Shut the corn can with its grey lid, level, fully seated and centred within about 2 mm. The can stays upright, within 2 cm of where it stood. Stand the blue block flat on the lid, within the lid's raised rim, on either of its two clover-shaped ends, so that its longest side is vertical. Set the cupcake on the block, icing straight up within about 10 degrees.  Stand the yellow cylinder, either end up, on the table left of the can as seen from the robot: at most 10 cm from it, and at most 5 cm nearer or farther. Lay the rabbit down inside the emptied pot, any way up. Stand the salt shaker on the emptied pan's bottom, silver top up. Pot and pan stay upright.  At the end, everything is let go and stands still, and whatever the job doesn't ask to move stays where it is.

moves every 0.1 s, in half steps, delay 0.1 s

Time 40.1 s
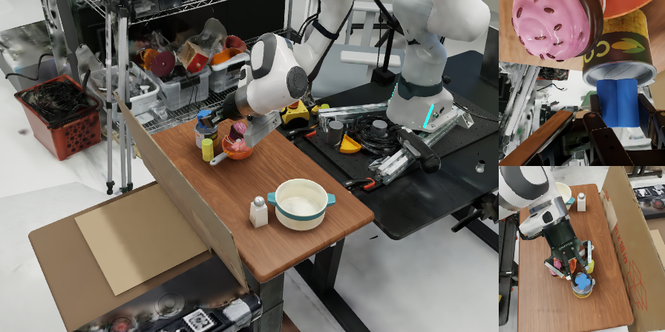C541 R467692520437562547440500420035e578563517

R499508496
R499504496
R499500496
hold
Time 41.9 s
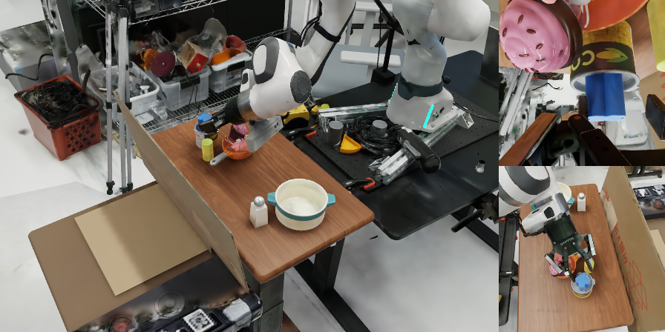C541 R469690513435562545442499418064e580562517

R575438487496482466506
R568454504492474457500
R563468511488468453500
R558484518485464452500
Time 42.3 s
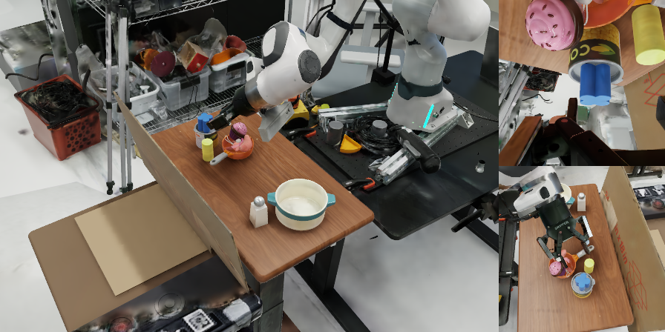C541 R475683510442572537452506413070e586556524

R557494522484462454500
R556504520482460457500
R556508518480458459500
R556508516479456463500
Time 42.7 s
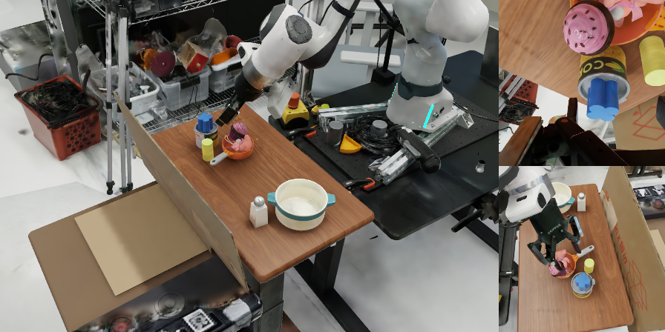C541 R481685513456588519473507404070e587553533

R554508517478454465500
R547504514481458473500
R541498513484466480500
R539498513485468484500
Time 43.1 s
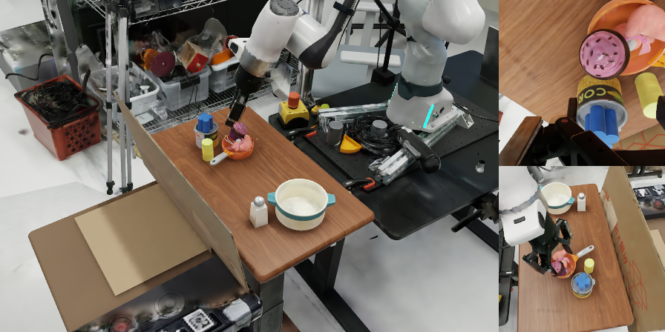C541 R485688515467594504491501400070e587552538

R535496512485472486500
R533496512486472488500
R531496515486474488500
R534498518486474488500
